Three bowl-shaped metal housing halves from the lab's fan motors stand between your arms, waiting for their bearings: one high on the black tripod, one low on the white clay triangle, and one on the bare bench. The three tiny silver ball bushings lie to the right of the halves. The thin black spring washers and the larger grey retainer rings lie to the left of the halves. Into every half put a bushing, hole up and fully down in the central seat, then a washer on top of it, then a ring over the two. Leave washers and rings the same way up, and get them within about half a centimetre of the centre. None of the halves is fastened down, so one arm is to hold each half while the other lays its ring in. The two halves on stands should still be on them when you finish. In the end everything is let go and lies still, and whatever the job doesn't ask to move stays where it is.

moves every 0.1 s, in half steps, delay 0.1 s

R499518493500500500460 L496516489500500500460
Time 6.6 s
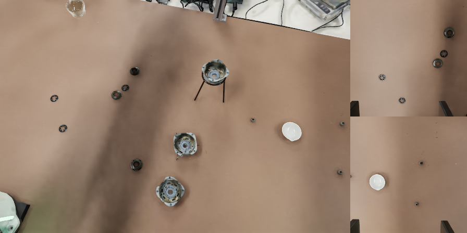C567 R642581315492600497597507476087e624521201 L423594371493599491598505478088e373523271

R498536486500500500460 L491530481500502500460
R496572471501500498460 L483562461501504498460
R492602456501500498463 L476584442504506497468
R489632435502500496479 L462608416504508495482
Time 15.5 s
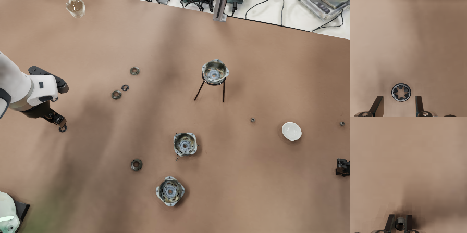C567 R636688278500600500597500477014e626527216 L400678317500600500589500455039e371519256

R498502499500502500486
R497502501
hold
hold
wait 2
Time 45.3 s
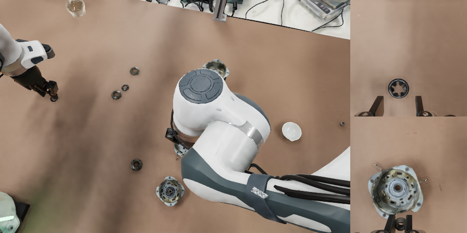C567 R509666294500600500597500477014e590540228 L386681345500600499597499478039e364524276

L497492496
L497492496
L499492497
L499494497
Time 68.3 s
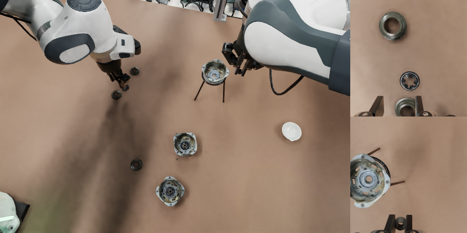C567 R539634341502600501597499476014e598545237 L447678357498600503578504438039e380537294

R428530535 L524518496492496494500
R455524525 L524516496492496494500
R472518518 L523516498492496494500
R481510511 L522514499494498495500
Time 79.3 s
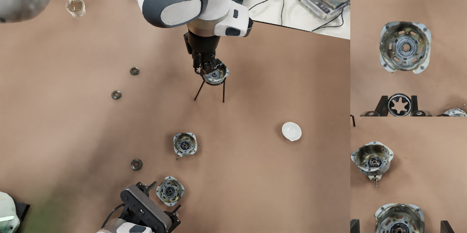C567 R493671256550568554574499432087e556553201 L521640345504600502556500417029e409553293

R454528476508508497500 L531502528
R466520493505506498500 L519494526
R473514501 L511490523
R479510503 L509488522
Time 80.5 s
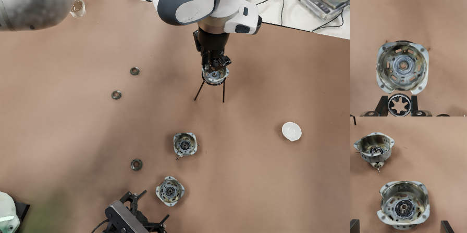C567 R487674254553565555571501430087e549562198 L525640348505600503554500416029e413559294

R502496501 L496498498
R504496502 L496498498
R504498500 L496498498
R504498500 L496498498
R503498499 L496498498
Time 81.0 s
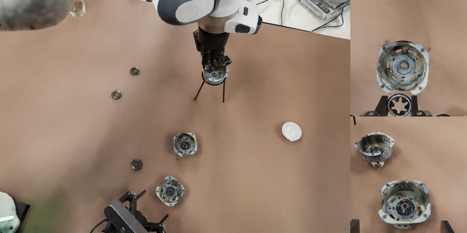C567 R487674255553565554571500430087e549562198 L525640348505600503554500416029e413559294

R504498500 L496498498
R504498500 L496498498
R504498500 L496498498
R504498500 L496498498
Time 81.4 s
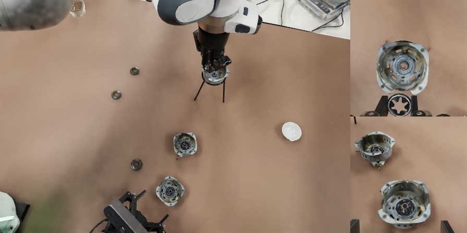C567 R487674255553565554572500430087e549562198 L525640348505600503554500416029e413559294

R504498500 L496498498
R504498500 L496498498
R504498500 L496498498
L496498498
L496498498
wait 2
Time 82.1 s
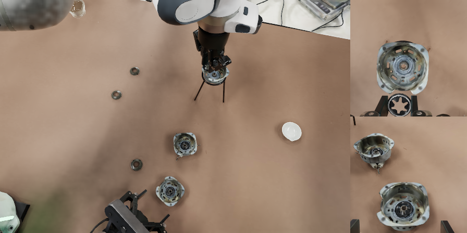C567 R488673255553565554572500430087e549561198 L525640348505600503554500416029e413559294

R496502498
R496502498
R496502498
R496502498
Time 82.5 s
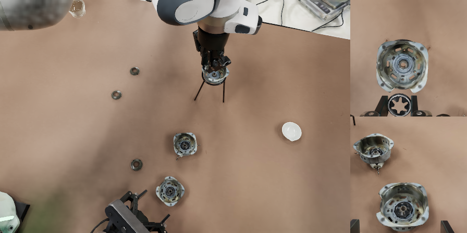C567 R488673255553565554572500430087e550561198 L524640348505600503554500416029e413558294

R496502498
R496502498
R496502498
hold
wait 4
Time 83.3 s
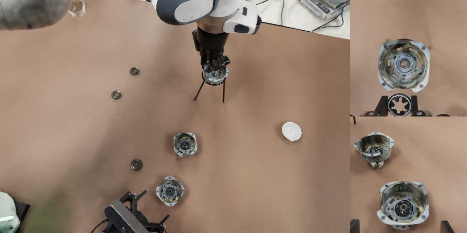C567 R488673254553565554572500430087e550561198 L524640348505600503554500416029e414559294

L513504506
L524508511
L537522520
L550534526
L552552526
L550564526500502500490
L540564523
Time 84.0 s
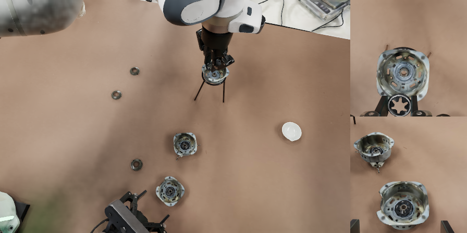C567 R488674254553565554572500430087e550561198 L528643350505600504555501416029e417564294

L530556521
L523544517
L517534515
L516530514
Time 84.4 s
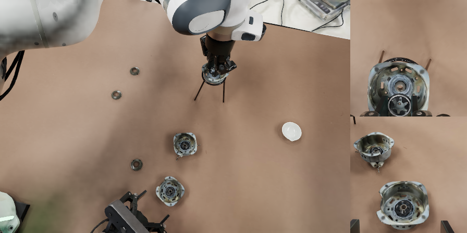C567 R488674254553565554572500430087e550561198 L530649351505600503555500416029e420570295

L514524513
L516526512
L516530512
L516528512
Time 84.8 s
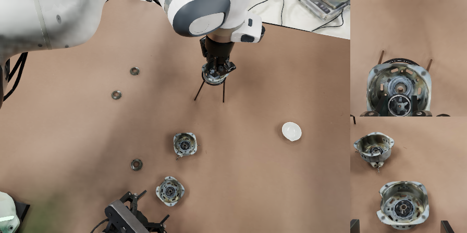C567 R488674254553565554572500430087e550561198 L530651351504600503555500416029e420571295

L516526512
L518522513
L518520513
L518518513
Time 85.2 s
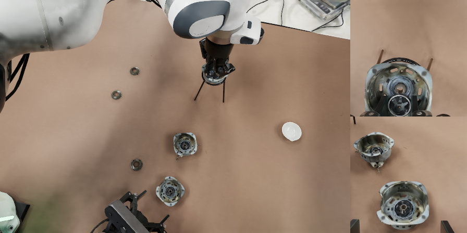C567 R488674254553565554572500430087e550561198 L530652351504600503555500416029e421572295

L518518513
L518516513
L517506515
L514496513
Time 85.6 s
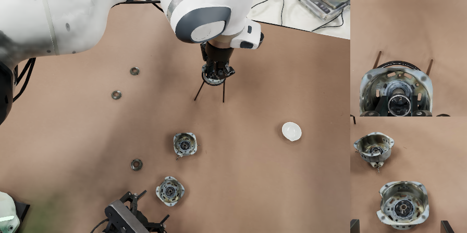C567 R488674254553565554572500430087e550561198 L531656351503600503553501415029e422574295

L508488511
L501490507
L496492503
L496494500
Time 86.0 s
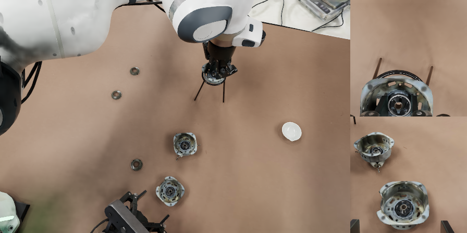C567 R488673254553566554572500430087e550561198 L533655353506600504554500416029e423577294

L495496497
L493498497
L493498497
L493498497
L493498497
L493498497
L495498497
L495496497
L495496497
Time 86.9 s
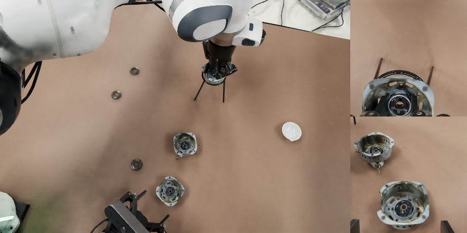C567 R488673254553566554572500430087e550561198 L533655353505600504554500416029e423576294

L496496498
L496496498
L497498496
L497498496
hold
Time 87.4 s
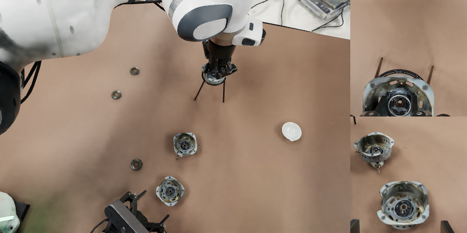C567 R488673254553566554572500430087e550561198 L533654353505600504554501416029e423576294

hold
hold
hold
hold
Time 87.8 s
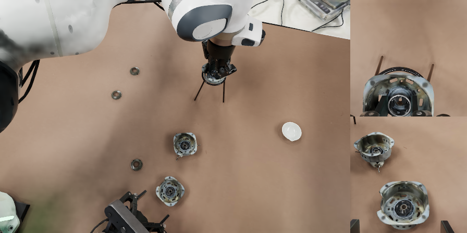C567 R488674254553566554572500430087e550561198 L532654353504600504554501416029e423576295

hold
hold
hold
hold
hold
hold
L504500500
L504500500
L504500502
L504500502
L504502502
L504502502
L504502502
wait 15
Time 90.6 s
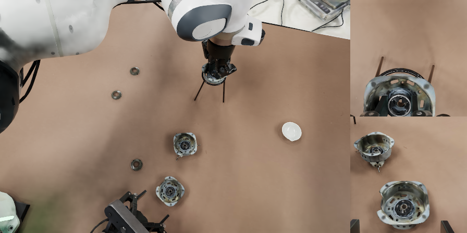C567 R488674254553566554572500430087e549561198 L532655353505600504554501416029e423576295

hold
hold
hold
hold
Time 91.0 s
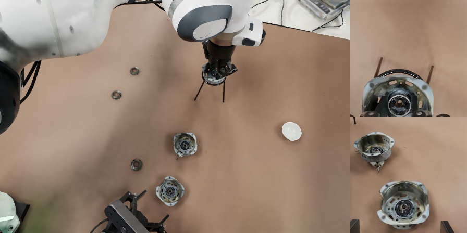C567 R488674254553566554572500430087e549561198 L533654353505600504554500416029e423576294

hold
L498500499500500500514
L498500499500500500505
L498500499500500500505
hold
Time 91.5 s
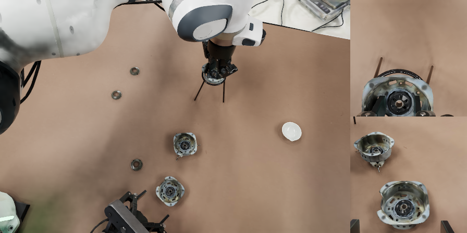C567 R488674254553566554572500430087e549561198 L533654353505600504554500416034e423576294

L495486497
L491472496
L491448496
L491426496
L464420468497492501500
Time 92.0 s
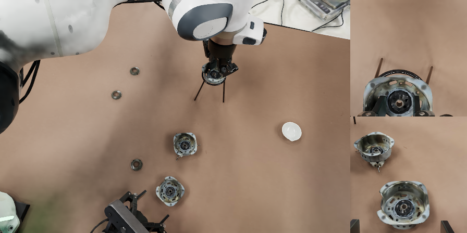C567 R488674254553566554572500430087e549561198 L533651353506600505554500416034e422574294

L436426439496486503500
L398460401496474505500
L396484411497478507500
L366514391498470508500
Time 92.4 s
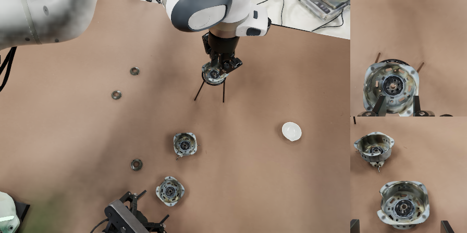C567 R488674254553566554572500430087e549561198 L530643346508600503561498421034e416562293

L346538377498460510500
L332552359497450507500
L321562350498444510516
L315562349498440510516
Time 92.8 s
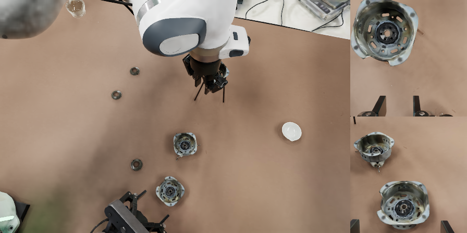C567 R488674254553565554572500430087e549561198 L516650329506600501577496436035e405546289

L315564353500438509514
L319566358501438507500
L323572364501440507500
L327576370501442507500
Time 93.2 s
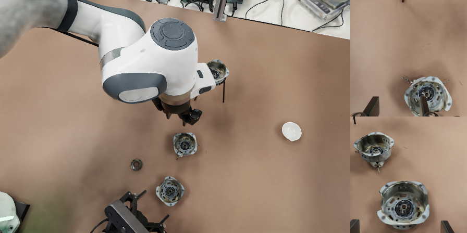C567 R488674254553565554572500430087e549561198 L497662307503600499593497462049e397534280

L342574384502448505500
L355572394502454505500
L377560414503464504500
L396550429504474502500
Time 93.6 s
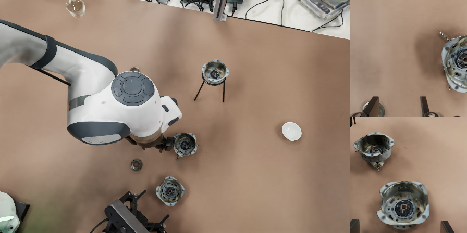C567 R488674254553565554572500430087e549561198 L479675290501600497599499485049e394530274

L418532453505482503500
L432520470507488503500
L449504487508494502500
L461494499508498502500
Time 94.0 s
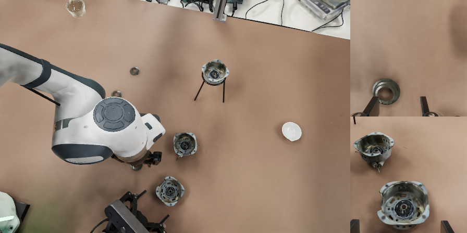C567 R488674254553565554572500430087e549561198 L472681283500600495600499493049e394529272

L466488506511500501500
L468486507510500502500
L468486507510500502500
L467488504510500502500
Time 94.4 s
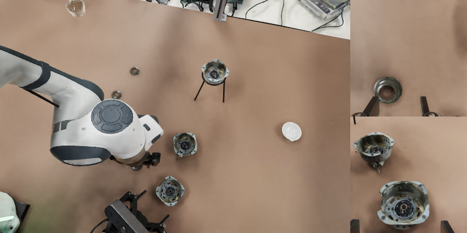C567 R488674254553565554572500430087e549561198 L472681283501600496600499494049e394529272

L469488505508500502500
L478488505506500501500
L489490506
L498494504
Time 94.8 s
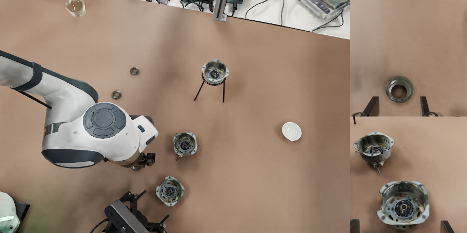C567 R488674254553565554572500430087e549561198 L468680283500600499600500494049e392527269

hold
L505506498
L505508498
L505508498
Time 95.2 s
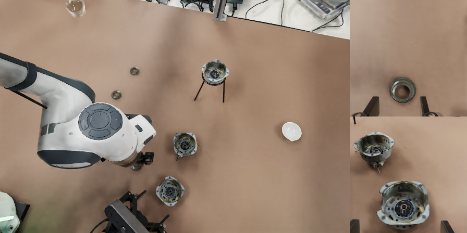C567 R488674254553565554572500430087e549561198 L467679284500600500600500494049e391527268

L505508498
L505508498
L506508496
L506508496
L505508498
L505506498
L506504501
L506500501
L505498503
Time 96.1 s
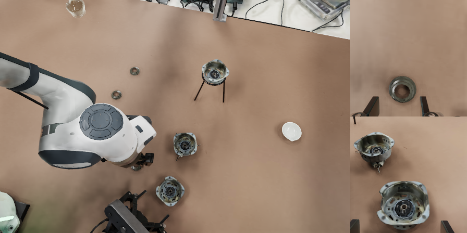C567 R488674254553565554572500430087e549561198 L468680283500600499600500494049e392527269

L503498504
hold
hold
hold
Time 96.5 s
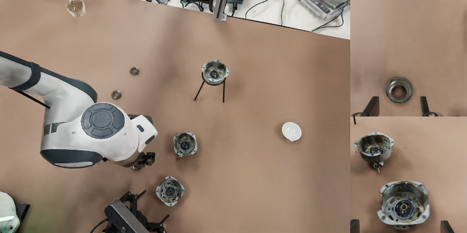C567 R488674254553565554572500430087e549561198 L469680284500600499600500494049e392527269

hold
L495508502
L494516504
R506510505 L492528503
R512518512 L496536500
R518528517 L502540496
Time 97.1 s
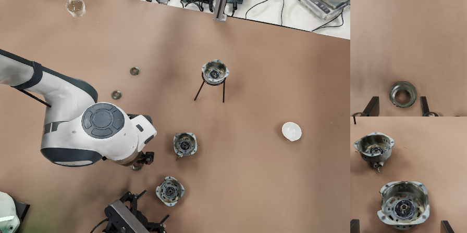C567 R488674255553565554572500430087e549562199 L467683285499600500600501493049e393529271

R522534524 L505540494
R520532523 L508534493
R516528523 L510526494
R509520518 L509514495
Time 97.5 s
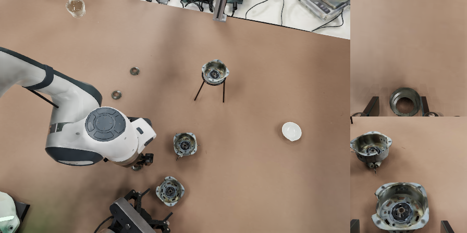C567 R491678257554564554571499430087e549563199 L466688285499600499600501493049e396531274

R505514513 L508506497
R502510510 L508500497
R500508509 L508500497
R503506508 L506500496
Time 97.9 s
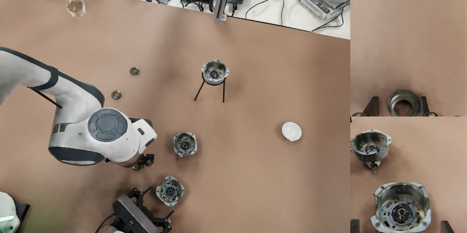C567 R491679258554565554572499430087e549563200 L467689285499600499600501493049e397532275

R504502506 L506500496
R504500502 L504502495
R503496499 L504502497
R503496499
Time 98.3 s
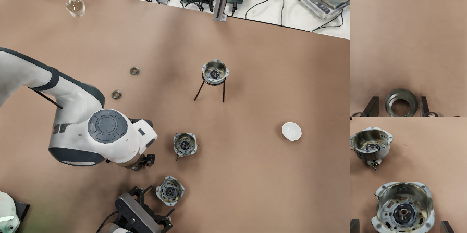C567 R491680258553565554572500430087e549563200 L468689284500600499600500494049e397532275

R503494499
R503496499
L499502502
R506506505
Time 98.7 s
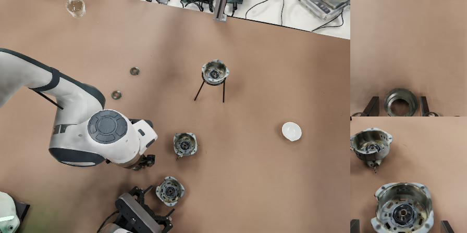C567 R491679258553565554572500430087e550563200 L467689284500600499600500494049e397532275

R512514512
R512516512
R511516514
R509516513 L500500500
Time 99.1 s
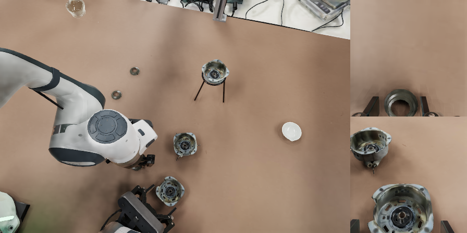C567 R493681260553566554572500430087e550562201 L467689284500600499600500494049e397532275

R507514512 L500502500
R506514510
R508514511
R507516512
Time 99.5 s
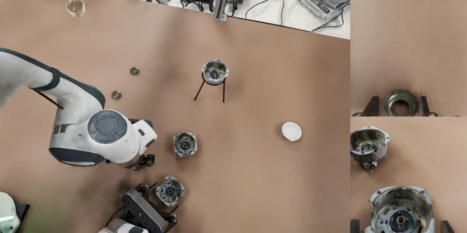C567 R495682261553566554572500430087e550562202 L467689284500600499600500494049e398532275

R504514511
R501510507
R497508505
R496506503
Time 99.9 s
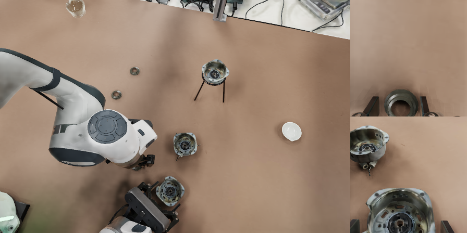C567 R496683262553566554572500430087e550562202 L467689284500600499600500494049e398532275

R496506503
R496506503
R496506503
R496506503
R496506503
R496506503
R496504503
R496502503
R495500502
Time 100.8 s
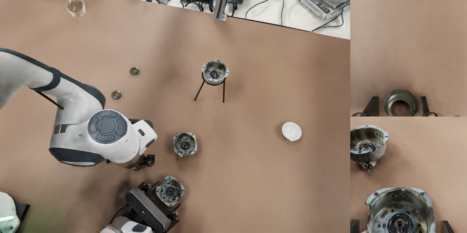C567 R496684262553565554572500430087e550563202 L467689284500600499600500494049e398532275

R495500502
R496500500
hold
hold
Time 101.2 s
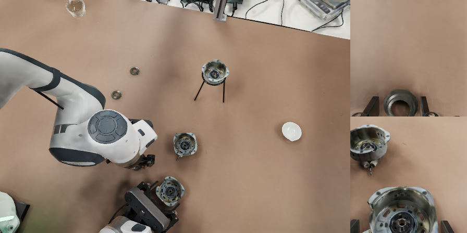C567 R495684262552566554572500430087e550563202 L467689284500600499600500494049e398532275

hold
hold
hold
R503498499500498500476 L500498500500500500460
R503498499500498500476 L500494500500500500460
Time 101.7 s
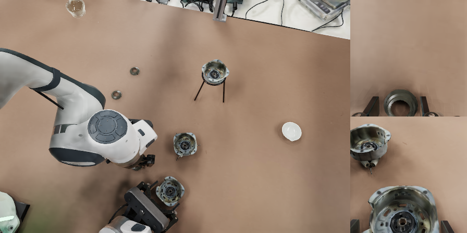C567 R495684262553566554572500430087e550563202 L467689284500600499600500494048e398532275

R503498499500498500477 L500494500500500500460
R503498499500500500487 L496496498500500500462
R503500499500500500487 L496480498500500500462
R503500499500500500487 L496462498500500500462
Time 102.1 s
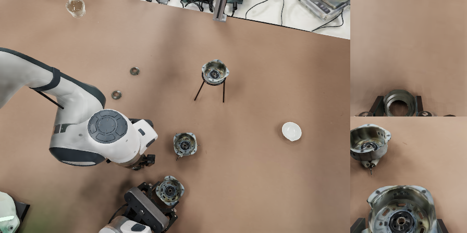C567 R495684262552566554572500430077e550563202 L468689285500600499600500494039e397532275

L510432498500510500490
L520402500502518501490
L561402507503540504490
L597414510503556504490
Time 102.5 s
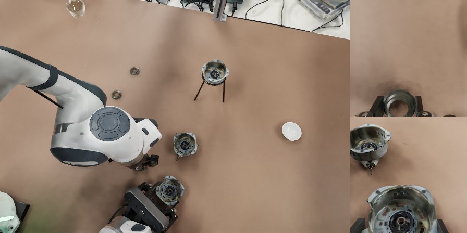C567 R495684262552566554572500430077e550563202 L473682284501600499599498486039e396531273

L617428482501570503490
L623444450498576504490
L594470412496572505490
L565488389495566506490
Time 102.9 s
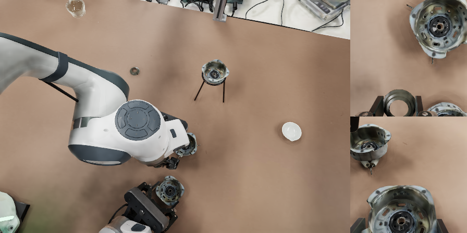C567 R495684262552566554572500430077e550563202 L492671278502600502586499450039e398531271

L537510394496552505490
L520520410496542505490
L510520441497530505490
L508518460498522504490
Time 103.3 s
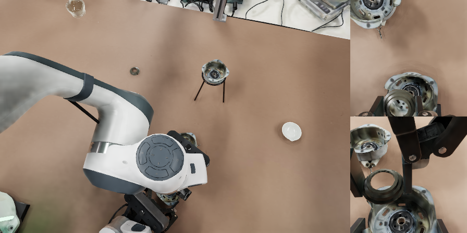C567 R495684262552565554572500430077e550563202 L496673264501600501575500434039e402533271

L505510480498514504490
L502504492498510504490
L501498498499506502490
L499496502499506502490
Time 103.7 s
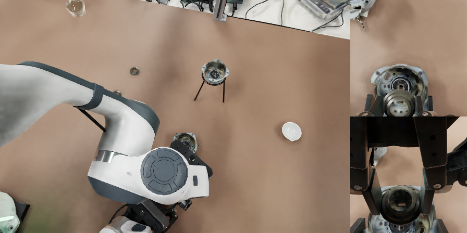C567 R495684262553565554572500431077e550563202 L496675262501600500574500432039e404535272

L499496502499506502490
L499496502499506502490
L499496502
L497496501
